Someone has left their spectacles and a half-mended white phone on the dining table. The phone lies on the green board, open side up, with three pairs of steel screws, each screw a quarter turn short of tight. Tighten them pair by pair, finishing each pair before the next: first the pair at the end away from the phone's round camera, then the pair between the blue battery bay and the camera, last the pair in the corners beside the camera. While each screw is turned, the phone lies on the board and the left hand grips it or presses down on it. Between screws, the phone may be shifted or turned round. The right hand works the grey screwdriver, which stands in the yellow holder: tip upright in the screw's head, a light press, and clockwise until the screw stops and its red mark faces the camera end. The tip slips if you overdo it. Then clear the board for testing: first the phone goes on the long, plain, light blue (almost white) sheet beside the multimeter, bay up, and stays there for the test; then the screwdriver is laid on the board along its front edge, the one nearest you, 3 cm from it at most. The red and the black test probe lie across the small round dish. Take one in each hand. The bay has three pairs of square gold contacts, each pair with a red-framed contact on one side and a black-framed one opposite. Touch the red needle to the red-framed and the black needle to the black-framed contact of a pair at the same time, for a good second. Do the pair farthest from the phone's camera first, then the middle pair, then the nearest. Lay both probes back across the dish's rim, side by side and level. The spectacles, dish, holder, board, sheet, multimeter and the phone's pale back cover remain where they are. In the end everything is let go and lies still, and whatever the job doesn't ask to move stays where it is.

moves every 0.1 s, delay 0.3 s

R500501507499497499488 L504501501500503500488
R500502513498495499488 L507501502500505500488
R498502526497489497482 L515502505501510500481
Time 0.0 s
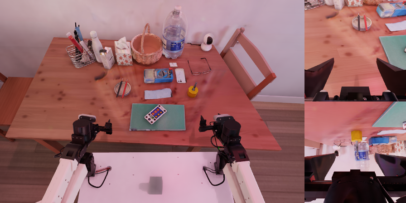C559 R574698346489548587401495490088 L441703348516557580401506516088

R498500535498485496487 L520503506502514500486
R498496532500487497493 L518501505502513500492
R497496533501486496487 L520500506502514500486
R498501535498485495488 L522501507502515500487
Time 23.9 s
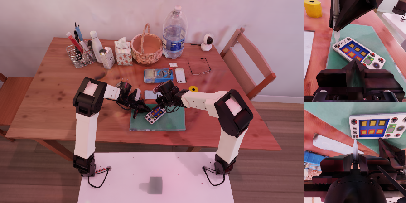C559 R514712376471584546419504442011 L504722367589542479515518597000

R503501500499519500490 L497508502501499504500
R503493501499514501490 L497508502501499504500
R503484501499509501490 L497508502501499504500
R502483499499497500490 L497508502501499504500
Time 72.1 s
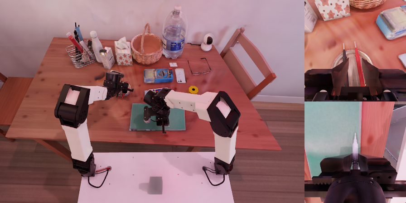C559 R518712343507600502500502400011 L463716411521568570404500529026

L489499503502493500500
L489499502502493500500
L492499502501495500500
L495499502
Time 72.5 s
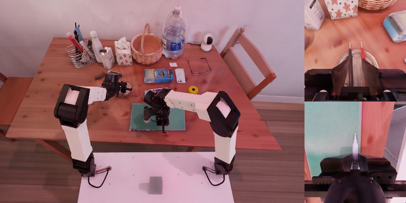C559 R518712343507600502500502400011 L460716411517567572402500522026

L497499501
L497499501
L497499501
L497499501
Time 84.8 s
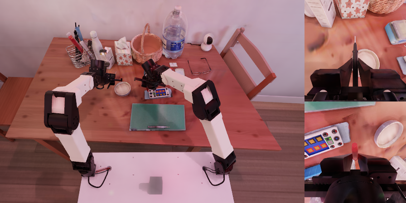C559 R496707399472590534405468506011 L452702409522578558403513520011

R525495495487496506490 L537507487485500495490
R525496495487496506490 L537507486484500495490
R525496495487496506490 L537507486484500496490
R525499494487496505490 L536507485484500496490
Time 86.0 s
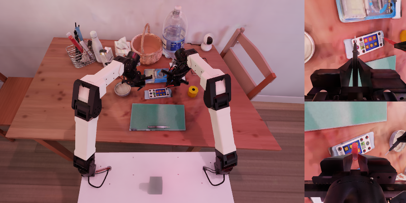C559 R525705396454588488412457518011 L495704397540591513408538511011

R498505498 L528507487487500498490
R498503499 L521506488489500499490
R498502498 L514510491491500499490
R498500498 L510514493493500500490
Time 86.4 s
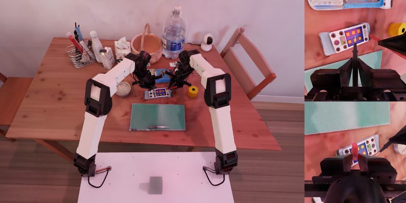C559 R528708395452586482413456520011 L509705394546589498411546506011

R498499499 L508515494494500500490
R498498499 L507512495496500500490
R498498498 L506510495496500500490
R499499498 L503511497
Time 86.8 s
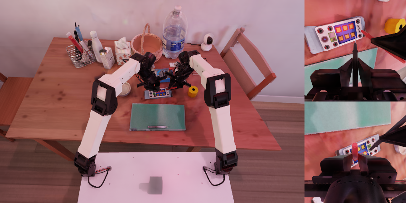C559 R528709395452586482413456520011 L515707391548587490412548503011

L501513497
L500514498
L499514498
L499511498
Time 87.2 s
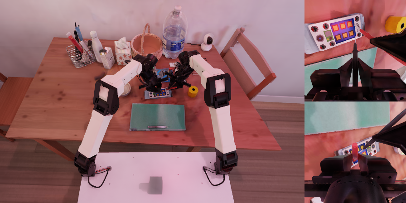C559 R528709395451585481413455519011 L517709390549587488413549501011

L499508497
L499507497
L499506498
L499506498
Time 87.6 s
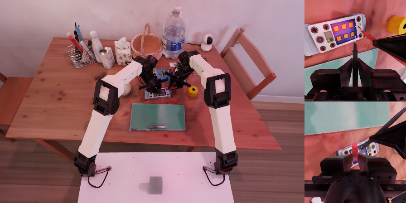C559 R528709395451585481413454519011 L517711390549587488413549501011

L499506498
L499504498
L499503498
L500502499
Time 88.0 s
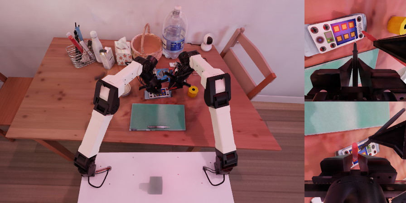C559 R528709395451585481413455519011 L517712390548587488413549501011

hold
hold
hold
hold
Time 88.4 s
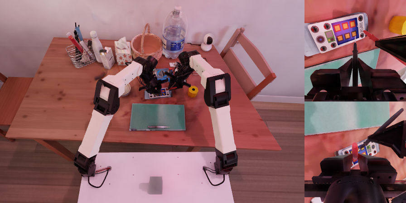C559 R528709395451585481413455519011 L517713390548587487413548500011

R499503501 L500502501499501500490
R499506501499499500490 L501505501498503499490
R499506501 L500505500498503498490
R500508500 L499505500
R500508500 L499505501
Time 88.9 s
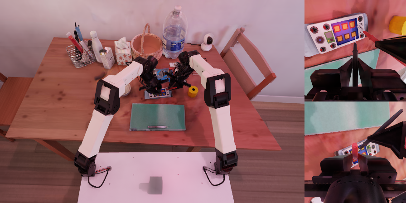C559 R528709395451585481413454519011 L517713390548587486412548501011

R500508500 L500506501
R500509501 L500506501
R499506501 L500504501
R499505500 L499503500
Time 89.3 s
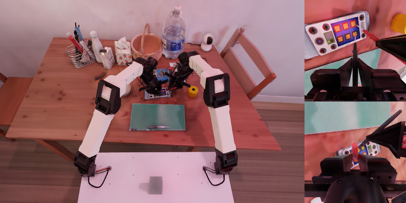C559 R528711395451585480413454519011 L517715390548586484413549501011

R500503500 L499502500
R500503500
R500502501 L498501500
R500502501 L498501501
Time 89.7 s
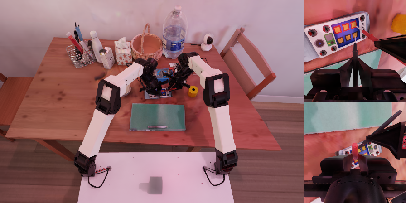C559 R527712395451585480413455519011 L518716390549586484413550502011

R500502501 L498501501
hold
hold
hold
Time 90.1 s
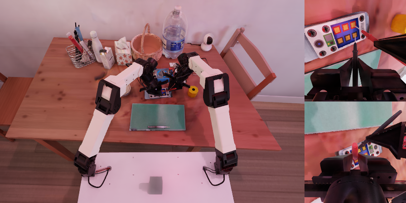C559 R527713395451585480413454519011 L518716390549585484414550502011

hold
hold
hold
R501502500 L500501500
R501502500
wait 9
R500495499 L500495500
R500490498 L501490500
R500488498 L501488499
R500486499 L503487499
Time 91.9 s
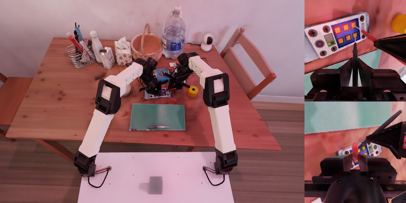C559 R527713395451585480413454519011 L517716390549585484414550502011

R495487500 L499490498
R491488500 L496492498
R489490499 L494492498
R491491500 L496490501501501497490
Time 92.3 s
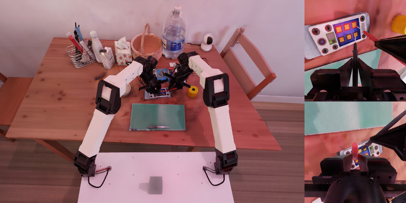C559 R528712395453586479412456519011 L516714390547587484412548501011

R492493500 L497492500501502497490
R492495500 L497494499501502497490
R492497500 L496495499501502496490
R494496501 L499493500501501496490
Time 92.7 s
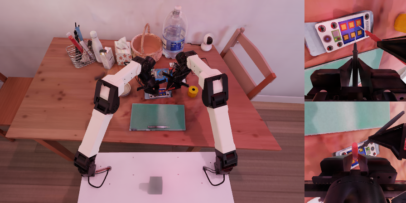C559 R525710395453586479412456518011 L514715390547587483412547501011

R496496501 L503491501501501496490
R498495501 L505490500501501496490
R498494501 L505491500501501496490
R497494501 L505491500501501496490
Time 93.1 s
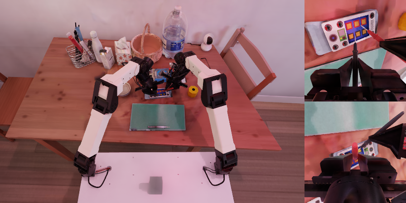C559 R523711394453586479412456518011 L511716389546587482412547501011

R497494501 L505491499501501496490
R498495500 L504493500501501497490
R498496499 L502496500
R499497499
R499497500
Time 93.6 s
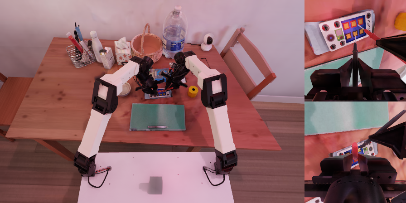C559 R523711395452586480412455518011 L512714389548586483413549502011

R500498500
hold
hold
hold
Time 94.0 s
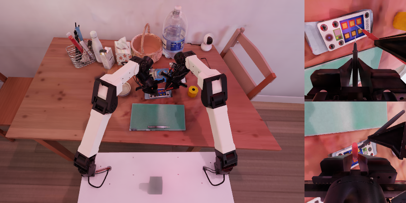C559 R523710395452585479413455519011 L512713389549586482413550502011

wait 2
R499502501 L501503500
R499505501499499500490 L501505500499500501490
R499507501 L501507500
R500509499 L500510499
R500509499 L499512499
R500509500 L499512499
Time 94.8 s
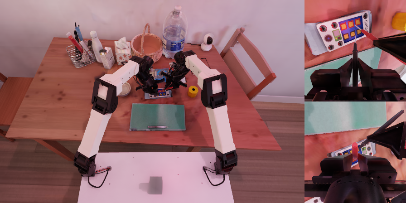C559 R523710395451585480413454519011 L513713390549585483414550503011

R500508500 L499510500
R500506499 L499508500
R500504499 L499507499
R500503500 L499506500
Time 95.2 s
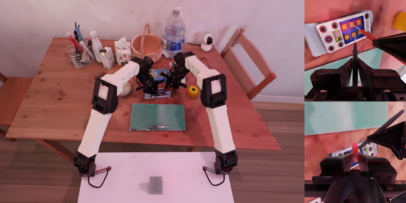C559 R523712395451585479413455519011 L513715390549585483414550503011

R500503500 L499505500
R500503500 L499505499
R500503499 L499504499
R500503500 L499503500
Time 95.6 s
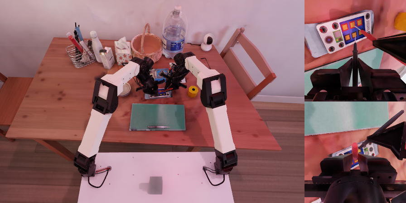C559 R523712395451585479413455519011 L513715390549585482413550502011

R500502500 L499502500
R500502500 L499502500
R501502499 L499502500
R501502499 L499502500
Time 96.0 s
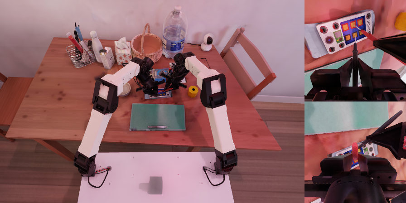C559 R523712395451585479413454519011 L513716390549585482413550502011

R501502499
hold
hold
hold
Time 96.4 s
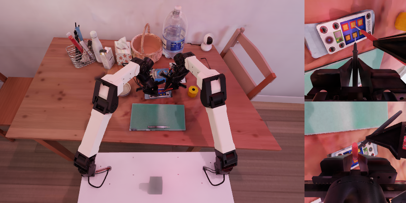C559 R522712395451584479413454519011 L513716390549585482413550502011

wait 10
R502496500 L499495500
R503491501 L499490500
R502489500 L499488499
R500487501 L501487499
R494488502 L499488500
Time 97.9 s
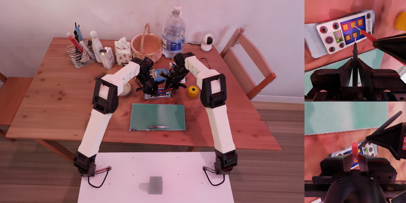C559 R523712395452585478413455519011 L513716390548586482413549502011

R490490502501500503490 L497488500500500497490
R489492501500500503490 L496489500501500497490
R490493500 L498488500501501496490
R491494500 L499489500502501496490
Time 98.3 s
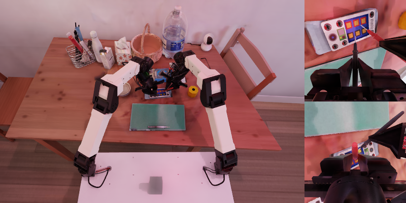C559 R523711394454586478412457518011 L511716389546587481412547501011

R490495501500501503490 L498491500501501496490
R489496501500501503490 L498491500501501496490
R492495502500501503490 L500491501501500496490
R494494503501501503490 L502491501502500497490
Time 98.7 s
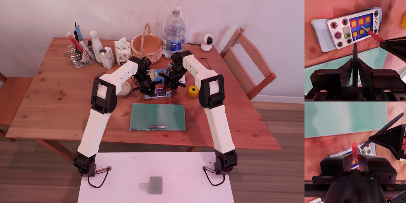C559 R520711394454586477411457518011 L508715389545587480411546501011

R496493503501501503490 L503491501502500497490
R496493503501500503490 L504491501502500497490
R497493503501500503490 L504490501501500497490
R497493503501501503490 L504490501501500497490
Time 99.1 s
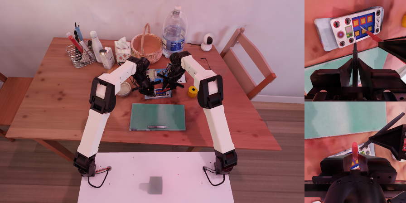C559 R519711393454586476411458519011 L507716388546587480412547501011

R497495502500501503490 L503491501
R498496502 L503494500
R499496502 L503496500
R500498501 L502498501
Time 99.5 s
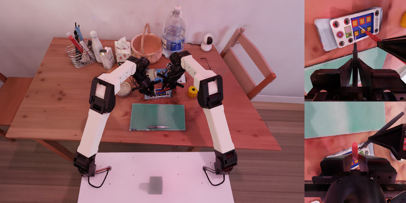C559 R518711394453585476412457519011 L507715389547586481412548501011

hold
hold
hold
hold
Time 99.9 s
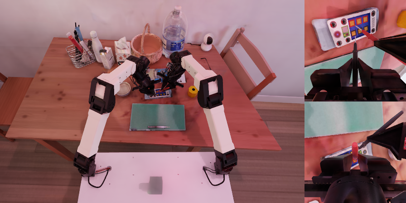C559 R518710394452584477413455519011 L508713389548586481413549501011

R500502500501500501490 L500503500501500500490
R499506500 L500505500502499500490
R499507502 L500507500
R499506502 L500506502
R499506501 L500506501
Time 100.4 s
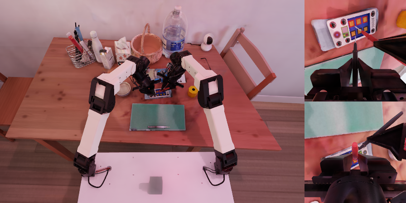C559 R518710394451584477413455519011 L508714389548585481413550501011

R499506500 L499506500
R499505500 L499505500
R500503500 L499503501
R500503500 L499503500
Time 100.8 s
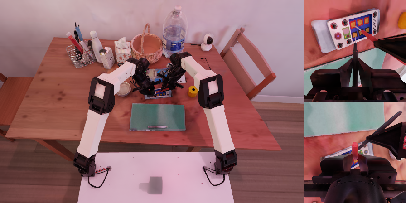C559 R518712394451584478413454518011 L508716389549585483413550501011

R500503500 L499502500
R500503500 L499502500
R500503500 L499503500
R500503500 L499502500
R500502500 L499502500
R500502499 L499502500
R500502499 L499502500
R500502499 L499502500
R501501499 L499502500
L499502500
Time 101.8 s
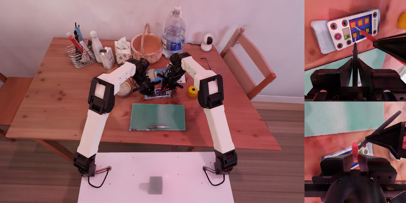C559 R517712394450584478413453518011 L508716389549585483414550502011

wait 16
R501496500 L498495499
R501491501 L497490498
R501489501 L497488498
R498487502501500503490 L499486498
R495488504501500505490 L502479498
